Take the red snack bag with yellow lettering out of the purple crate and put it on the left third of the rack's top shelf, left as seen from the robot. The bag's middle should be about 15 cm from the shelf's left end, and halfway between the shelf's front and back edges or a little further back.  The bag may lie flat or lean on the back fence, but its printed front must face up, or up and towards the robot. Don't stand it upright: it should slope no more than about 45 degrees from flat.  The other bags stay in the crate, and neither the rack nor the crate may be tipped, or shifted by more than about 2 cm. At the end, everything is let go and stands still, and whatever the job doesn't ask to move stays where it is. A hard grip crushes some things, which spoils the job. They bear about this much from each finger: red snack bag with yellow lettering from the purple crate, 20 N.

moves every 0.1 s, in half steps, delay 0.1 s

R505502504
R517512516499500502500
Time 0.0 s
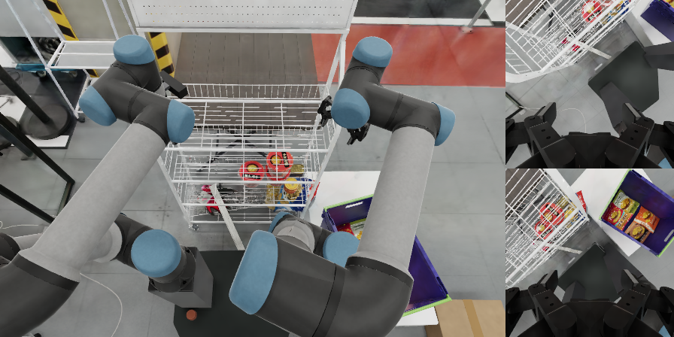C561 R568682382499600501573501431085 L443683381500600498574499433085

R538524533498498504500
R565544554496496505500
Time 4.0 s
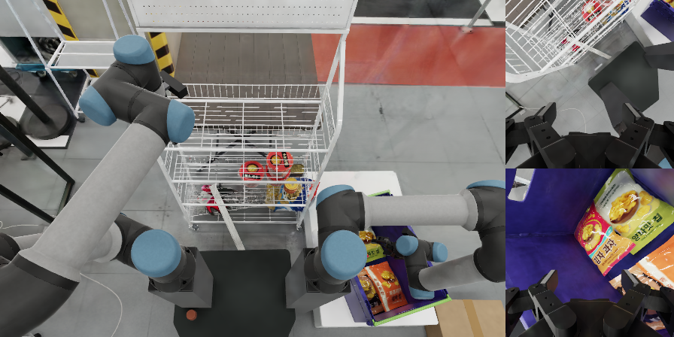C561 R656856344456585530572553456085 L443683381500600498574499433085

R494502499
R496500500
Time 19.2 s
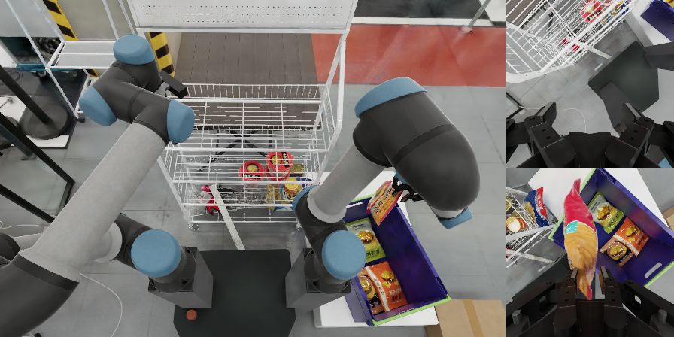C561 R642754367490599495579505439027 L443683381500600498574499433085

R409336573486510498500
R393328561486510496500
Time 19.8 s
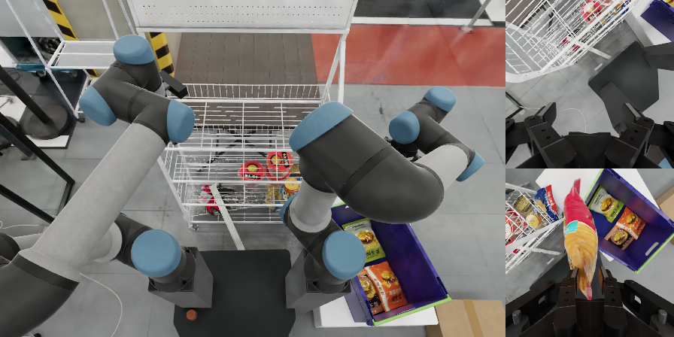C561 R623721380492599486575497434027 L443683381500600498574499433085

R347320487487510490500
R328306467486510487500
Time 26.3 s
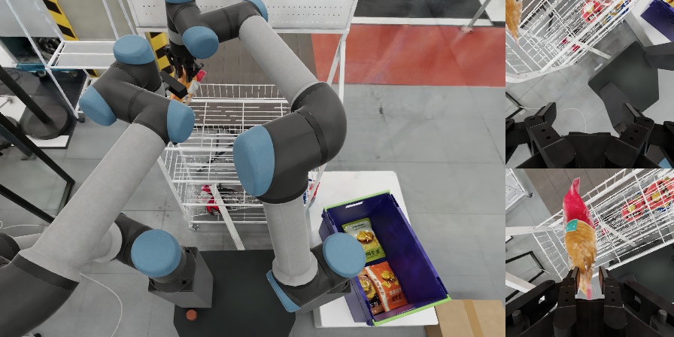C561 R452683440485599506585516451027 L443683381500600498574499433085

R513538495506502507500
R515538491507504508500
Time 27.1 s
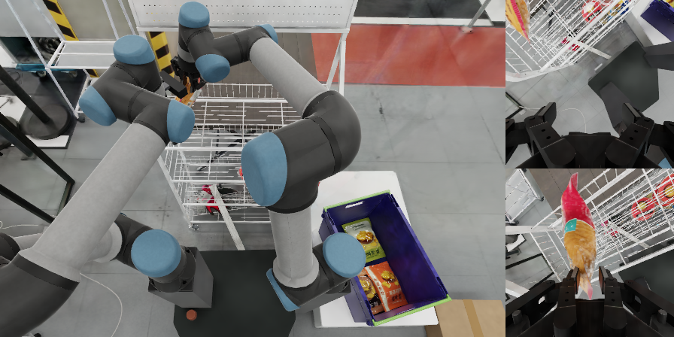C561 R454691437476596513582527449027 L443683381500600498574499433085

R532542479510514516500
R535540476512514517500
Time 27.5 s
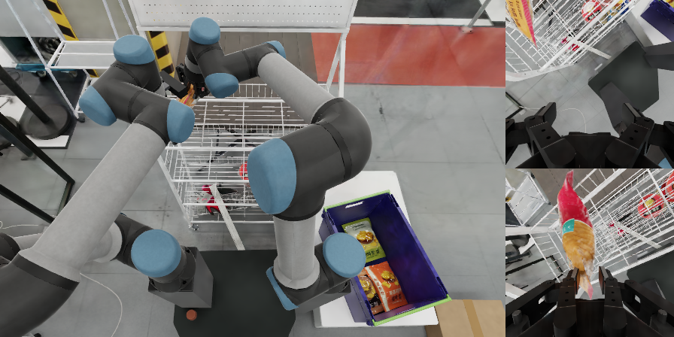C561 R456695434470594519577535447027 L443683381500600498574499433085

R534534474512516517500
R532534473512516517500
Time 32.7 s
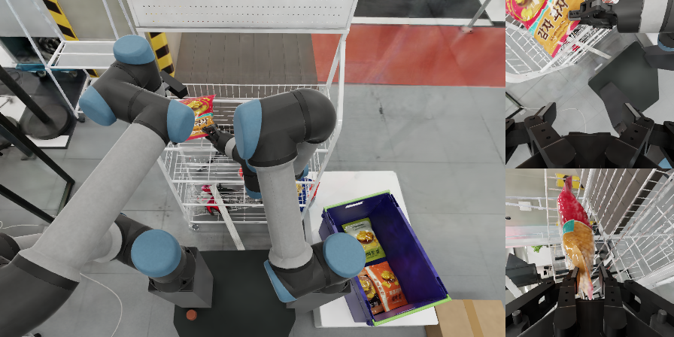C561 R465732420435540565527592470027 L443683381500600498574499433085

R497504503
R497504501
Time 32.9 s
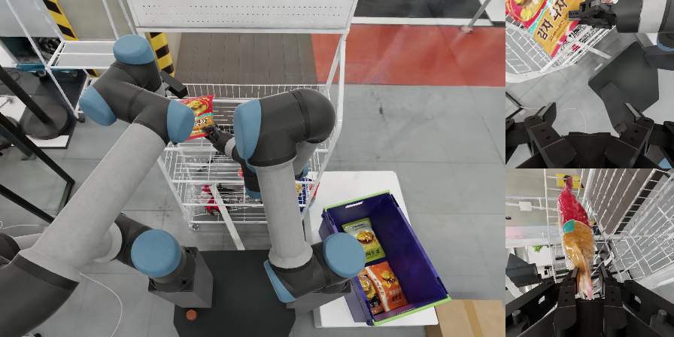C561 R464732420435540565526592470027 L443683381500600498574499433085

hold
hold
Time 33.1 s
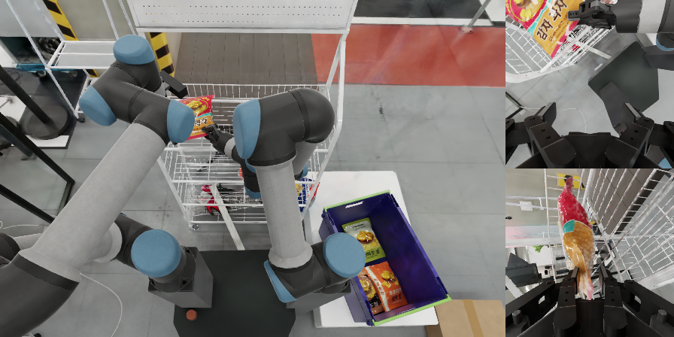C561 R464732420435539565526592471027 L443683381500600498574499433085

hold
hold
R500502500500500500520
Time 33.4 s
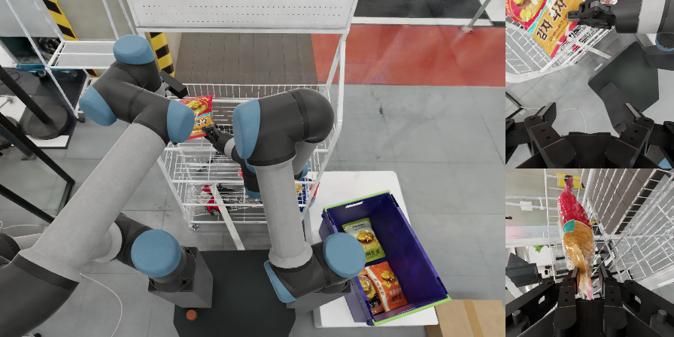C561 R464733420435539565526592471027 L443683381500600498574499433085

R500502500500500500520
R500500500500500500520
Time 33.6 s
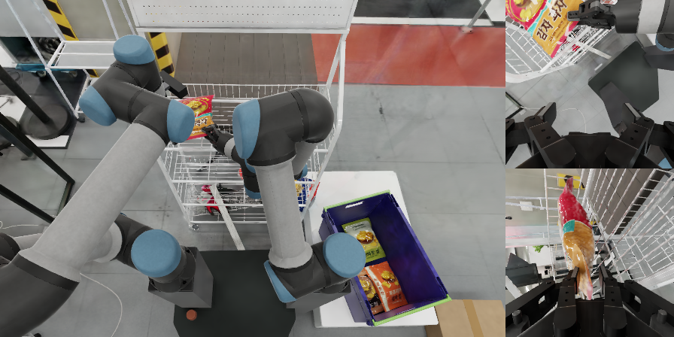C561 R464733420435539565526592471027 L443683381500600498574499433085

R500500500500500500520
R500500500500500500509
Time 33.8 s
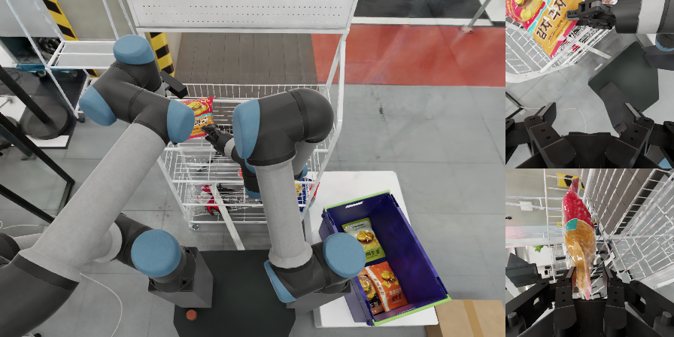C561 R464733420435539565526592471042 L443683381500600498574499433085

hold
hold
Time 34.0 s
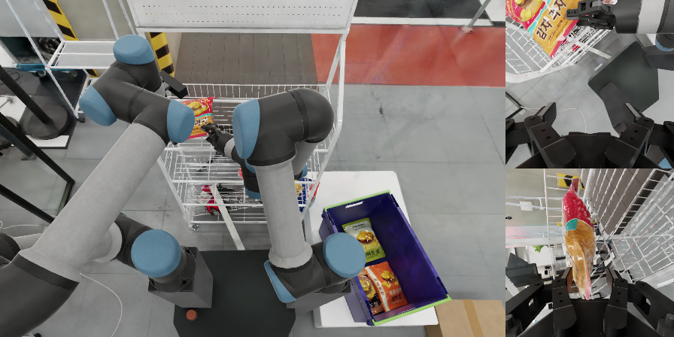C561 R464733420435539565526592471046 L443683381500600498574499433085

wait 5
R509500491
R517500482
R525502474
R531502470
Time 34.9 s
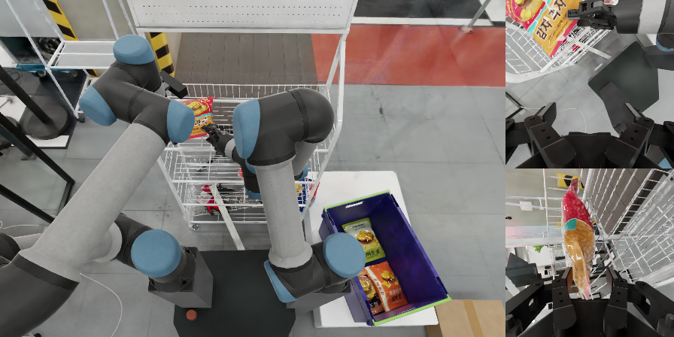C561 R465733419435540565526592471046 L443683381500600498574499433085

R532498469
R531494470
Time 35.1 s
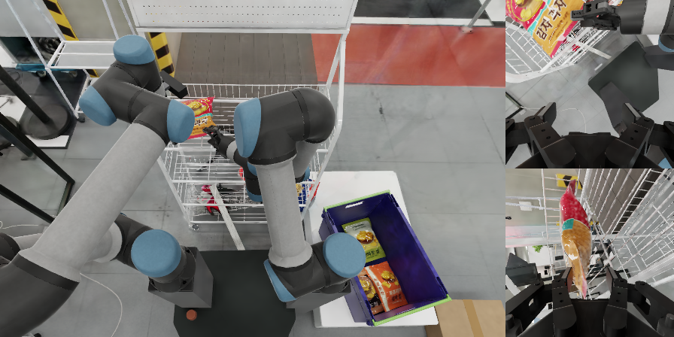C561 R466734418435540565527592470046 L443683381500600498574499433085

R530492472
R528490473
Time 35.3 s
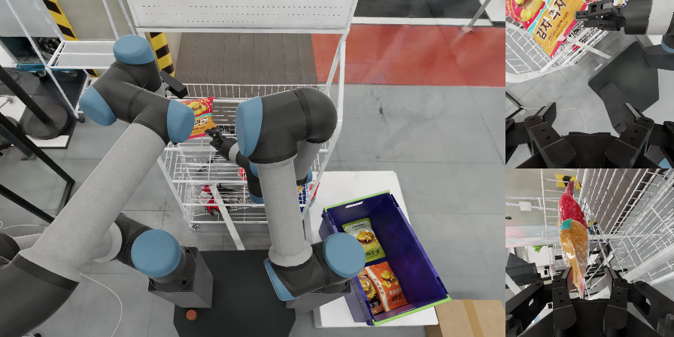C561 R468734416435540565527592470046 L443683381500600498574499433085

R527490475
R523488478
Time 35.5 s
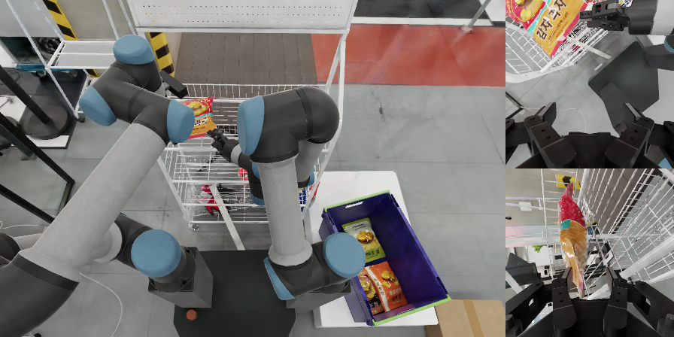C561 R470733414435540565527592470046 L443683381500600498574499433085

R521490479
R519490482
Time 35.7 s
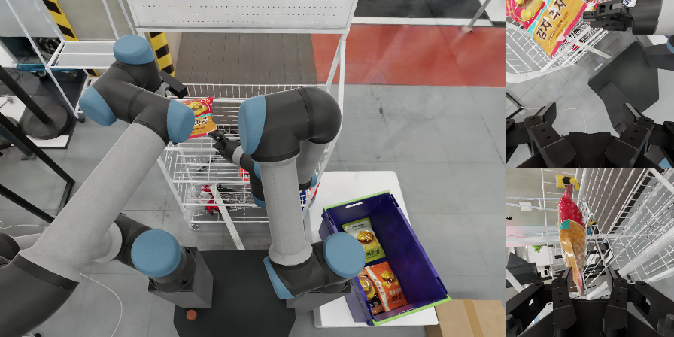C561 R471733413435540565527592470046 L443683381500600498574499433085

R516490483
R515490487
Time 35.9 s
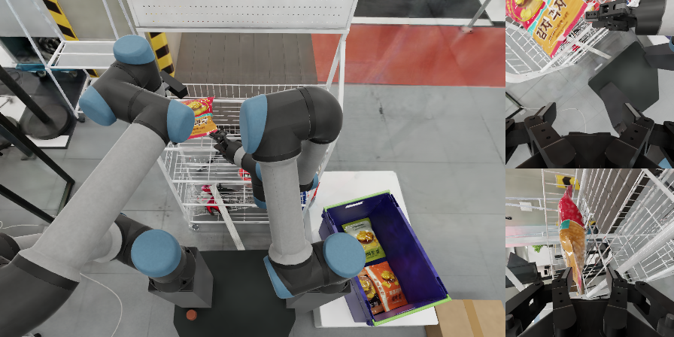C561 R472733412435540565527592470046 L443683381500600498574499433085

R512490488
R511492490
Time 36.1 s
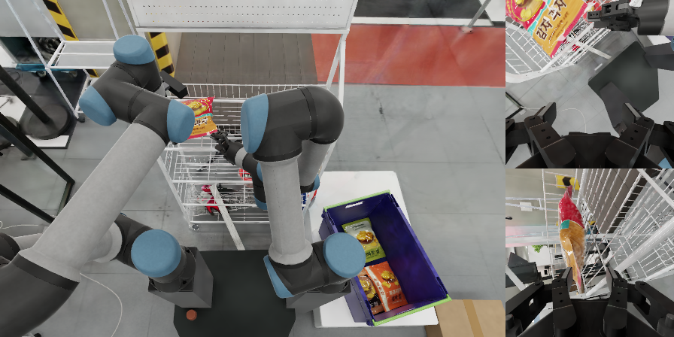C561 R473733411435540565527592470046 L443683381500600498574499433085

R511492490
R511492490
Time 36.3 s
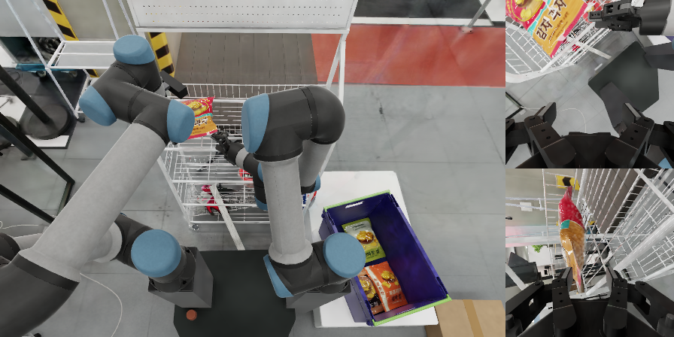C561 R474732410435540565527592470046 L443683381500600498574499433085

R510492492
R510492492
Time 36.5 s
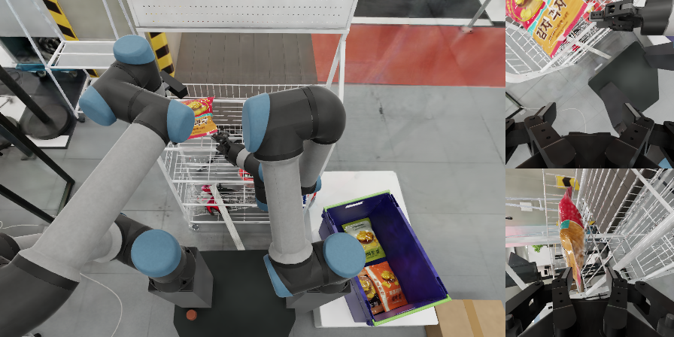C561 R474732410435540565527592470046 L443683381500600498574499433085

R508492493
R508492493
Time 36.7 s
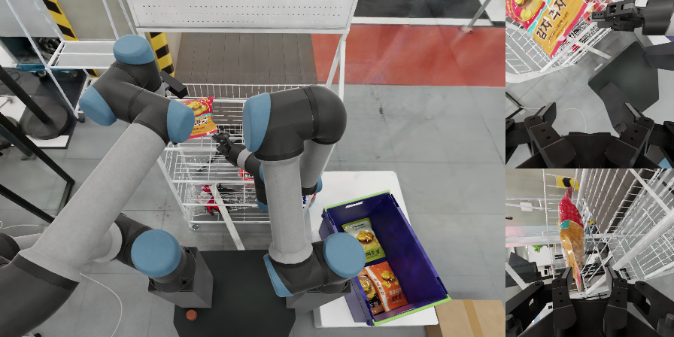C561 R475732409435540565527592470046 L443683381500600498574499433085

R508492493
R507492494
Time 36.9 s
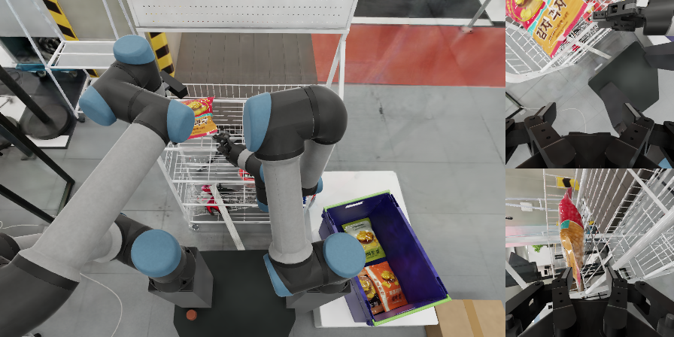C561 R475732409435540565527592470046 L443683381500600498574499433085

R507492494
R507492494
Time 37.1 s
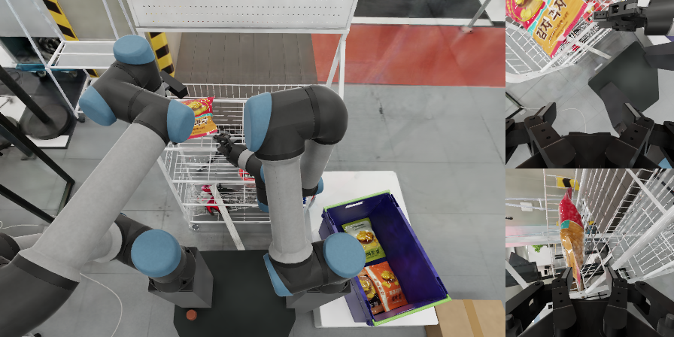C561 R476732408435540565527592470046 L443683381500600498574499433085

R507494494
R507494494
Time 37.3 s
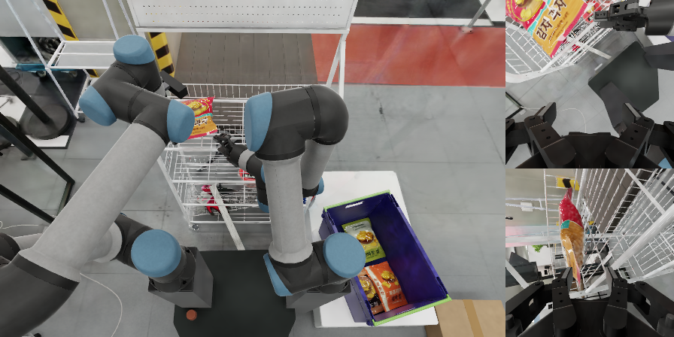C561 R476732408435540565527592470046 L443683381500600498574499433085

R507494494
R507492494
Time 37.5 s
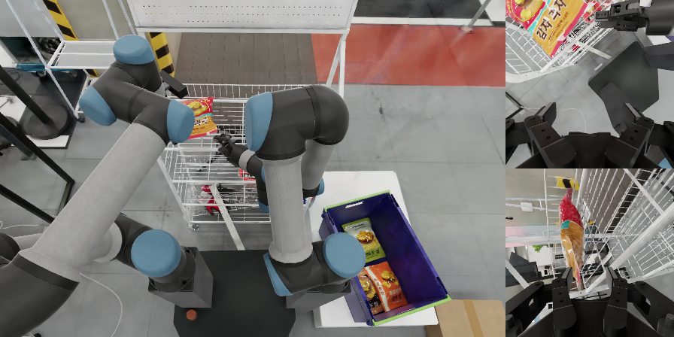C561 R476732408435540565527592470046 L443683381500600498574499433085

R507492494
R504494495
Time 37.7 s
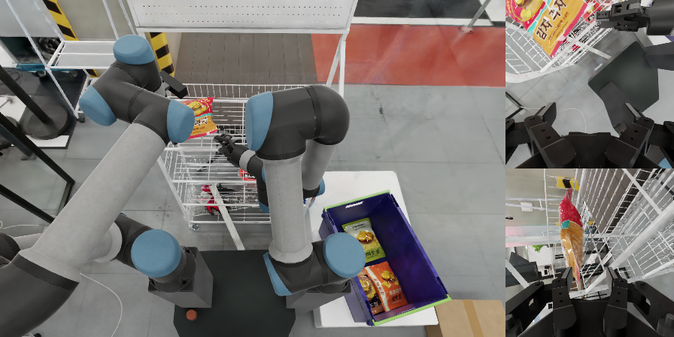C561 R477732407435540565527592470046 L443683381500600498574499433085

R503494497
R503494499
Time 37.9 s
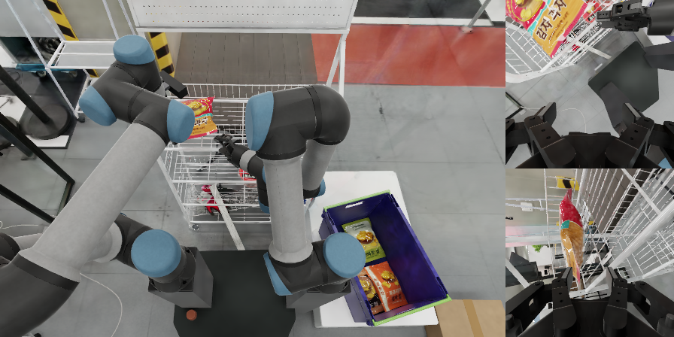C561 R477731407435540565527592470046 L443683381500600498574499433085

R503494499
R501494498
R501496498
hold
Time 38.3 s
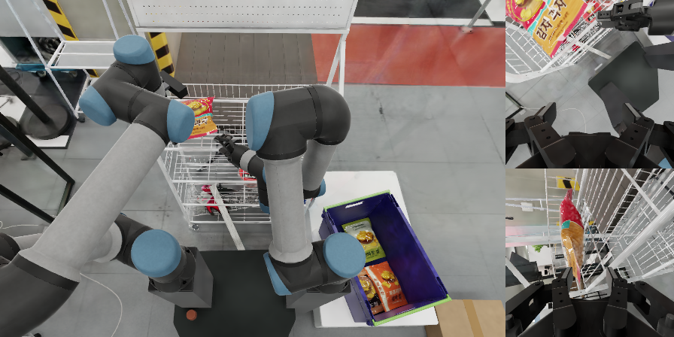C561 R477731407435540565526592470046 L443683381500600498574499433085

hold
hold
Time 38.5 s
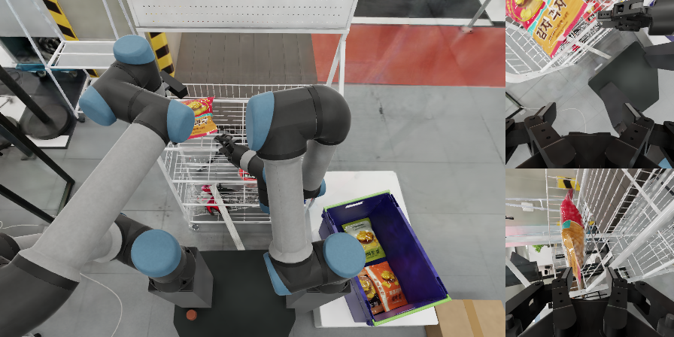C561 R477731407435539565526592471046 L443683381500600498574499433085

hold
hold
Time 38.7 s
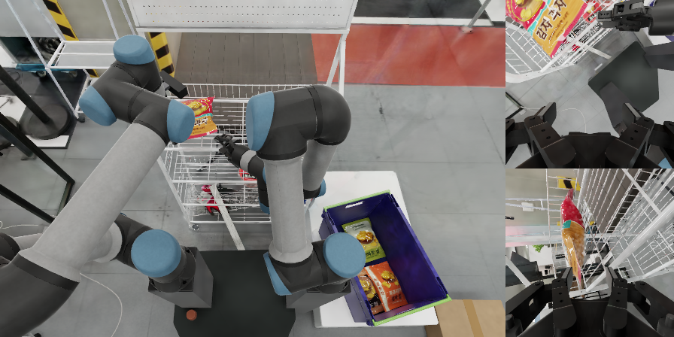C561 R477731407435539565526592471046 L443683381500600498574499433085

hold
hold
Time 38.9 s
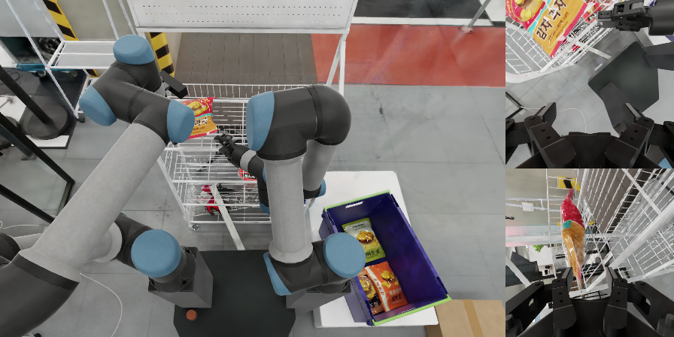C561 R477731407435539565526592471046 L443683381500600498574499433085

hold
hold
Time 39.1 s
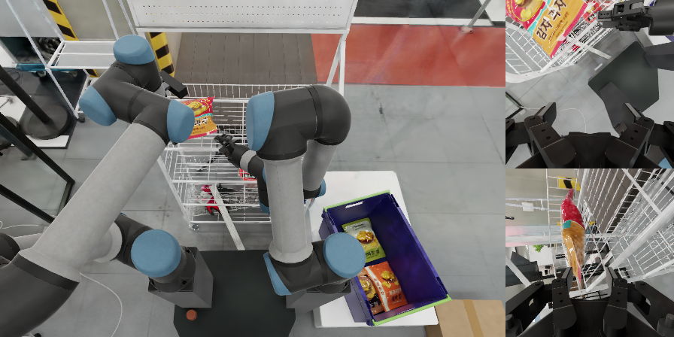C561 R477731407435539565526592471046 L443683381500600498574499433085

hold
hold
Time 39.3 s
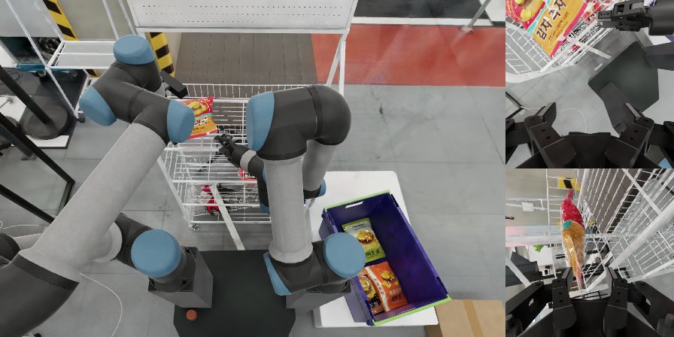C561 R477731407435539565526592471046 L443683381500600498574499433085

hold
hold
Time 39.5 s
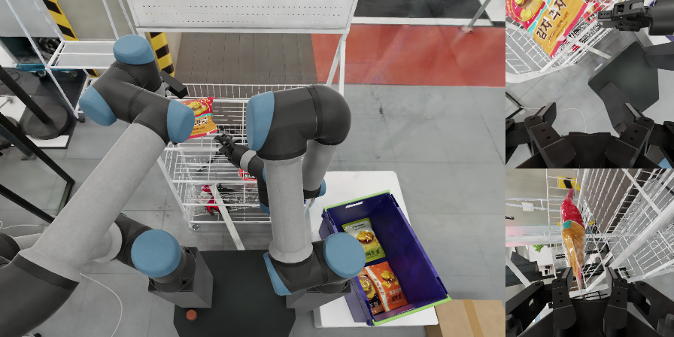C561 R477731407435539565526592471046 L443683381500600498574499433085

done
